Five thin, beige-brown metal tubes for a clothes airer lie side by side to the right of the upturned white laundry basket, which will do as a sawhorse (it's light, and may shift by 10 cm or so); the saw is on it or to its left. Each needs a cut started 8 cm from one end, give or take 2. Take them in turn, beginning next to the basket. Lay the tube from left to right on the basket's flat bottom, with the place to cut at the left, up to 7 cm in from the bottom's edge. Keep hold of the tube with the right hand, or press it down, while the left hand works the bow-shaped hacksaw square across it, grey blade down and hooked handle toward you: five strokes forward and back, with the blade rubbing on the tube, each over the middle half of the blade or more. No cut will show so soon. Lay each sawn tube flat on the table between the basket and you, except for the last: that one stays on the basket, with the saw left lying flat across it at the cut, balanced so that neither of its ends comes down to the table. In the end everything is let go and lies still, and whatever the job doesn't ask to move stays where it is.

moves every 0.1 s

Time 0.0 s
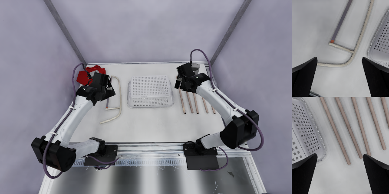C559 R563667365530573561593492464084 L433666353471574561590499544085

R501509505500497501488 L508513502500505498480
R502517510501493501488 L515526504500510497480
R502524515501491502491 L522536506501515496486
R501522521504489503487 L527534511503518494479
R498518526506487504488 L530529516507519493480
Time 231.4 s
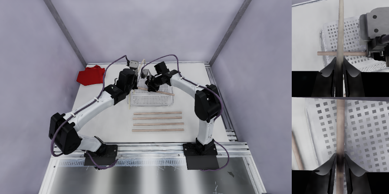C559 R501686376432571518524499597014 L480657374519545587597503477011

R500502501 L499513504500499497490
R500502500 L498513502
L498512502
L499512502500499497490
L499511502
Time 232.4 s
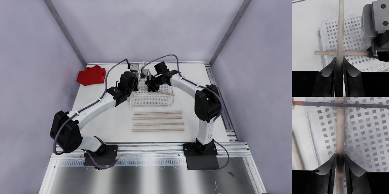C559 R501686376432571518524499597014 L481662374519545587597503477011

L498507501
L498507501
L498507500
L498506500
L498506498
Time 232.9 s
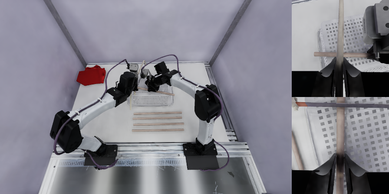C559 R501686376432571518524499597014 L481662375520544588598501478011

L498505498
L499505497
L499505497
L499505497
L499505497
L499505497
L499505497
L499505497
L499505497498500502514
L499505497498500502505
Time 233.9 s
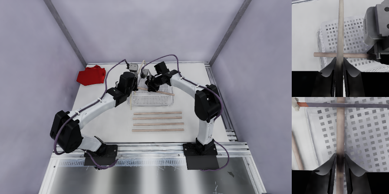C559 R501686376432571518524499597014 L481662376520543588598500478015

L499505497
L498507496497500502495
L498508496497500502500
L498508496497500502500
L498508496497500503500
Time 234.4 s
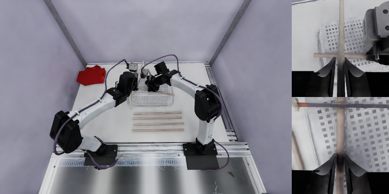C559 R501686376432571518524499597014 L481662376520543588598499478015

L498507492494500503500
L497506489491500503500
L496505488489500504500
L498501492492500502500
L500497492493501501500
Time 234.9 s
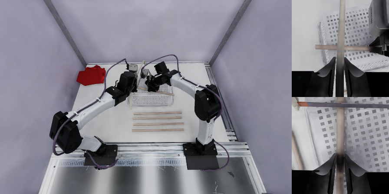C559 R501686376432571518524499597014 L479665372517551584598501479015

L501497492493501501500
L502494492493501501500
L503493492493501500500
L503493496495501500500
L504494498
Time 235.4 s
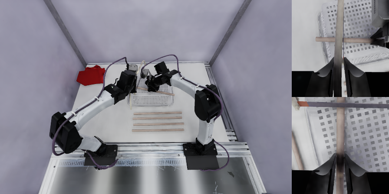C559 R501686376432571518524499597014 L477665369516559579598502479015

L505495500
L505495502
L506493503
L506493504
L506493504
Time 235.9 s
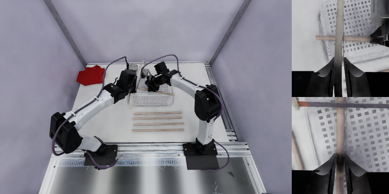C559 R501686376432571518524499597014 L478664369516560579598501479015

L505496503
L504500502
L502501501
L502501500
hold
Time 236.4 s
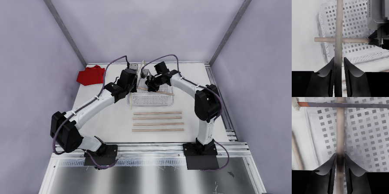C559 R501686376432571518524499597014 L479663369517560579598501478015

hold
hold
R501501501 L500500501501500500485
R501500502501501499490 L500500501501499500485
R501500502 L497502486502498500491
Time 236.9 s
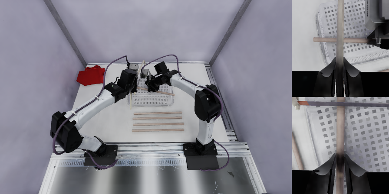C559 R501686376432571518524499597014 L479663369518559579598501478010

R501500502 L495504472503496500491
R501500502 L493507458504494499491
L487509450502498499491
L482511450501500500491
L477512453500502501491
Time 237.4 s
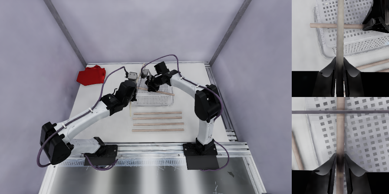C559 R501686376432571518525499597014 L478664354520555581597499477010

R501501501 L474513455499502502491
R501501501 L472513455498503503491
R501501501 L471513455498504503491
R501501501 L470513455498504503491
R501501501 L469512456499504503491
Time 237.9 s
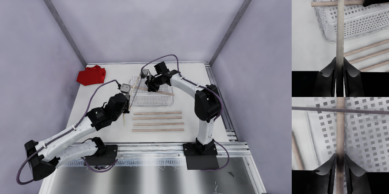C559 R501686376432571518525499597014 L471666339525554580596499471010

R502501501 L469511458499504503491
R501501501 L467509460499504503491
L466507462499504503491
R501501501 L471506471500502502491
R501501501 L489503495500498502491
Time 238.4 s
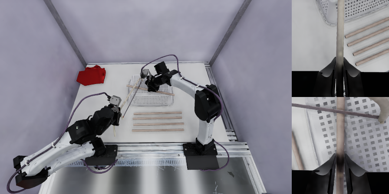C559 R501686376432571518525499597014 L460667322533555577592499461010

R501501501 L507499519501494501491
R501501501 L520495536502492501491
R501501501 L524491545503491499491
L525484548506490496491
R501501501 L525479549507491494491
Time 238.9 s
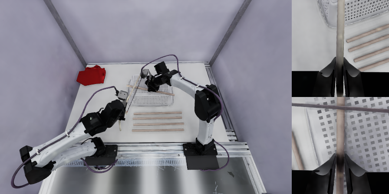C559 R501686376432571518525499597014 L466671331524561576594504468010

R501501501 L524477551508491494491
R502501501 L523476554509491493491
L521477555509491494491
L518477555509491494491
L517476556508491494491
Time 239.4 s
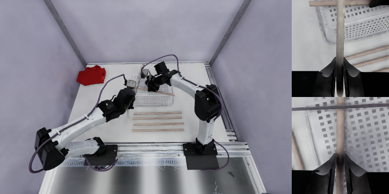C559 R501686376432571519525499597014 L474670346517562577597504475010

L515477556508491495491
L512478556508491495491
L510480555508491496491
L501484527507495496491
L493489499506499497491
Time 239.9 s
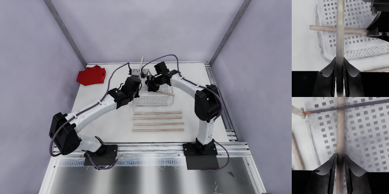C559 R501686376432571519526499597014 L481668363512559580599502483010

L486494474504502498491
L482496461504504498491
L481496457504505498491
L482496458504506498491
L480495460504505498491
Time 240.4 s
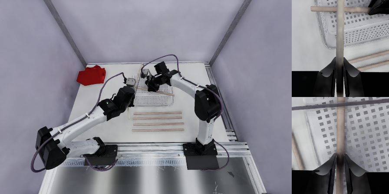C559 R501686376432571519526499597014 L474669347518559579597502476010

L479495461504505498491
L478495462504505498491
L477495465504505498491
L478495469504504499491
L480495475504503499491
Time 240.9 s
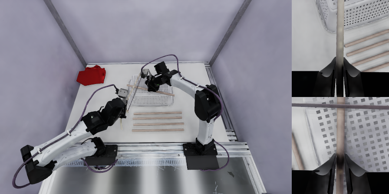C559 R501686376432571519526499597014 L466669332526558577595501468010

L483496481503502499491
L485497486503501499491
L490497493503499499491
L492497495503500499491
L493496497503499499491
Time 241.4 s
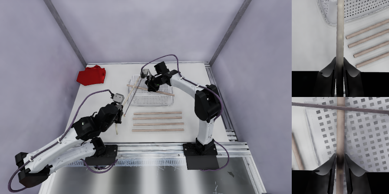C559 R501686376432571519526499597014 L462669326529559576593501464010

L493495497504499498491
L492496496504499499491
L493496496504499499491
L493495497504499498491
L493495499504498498491
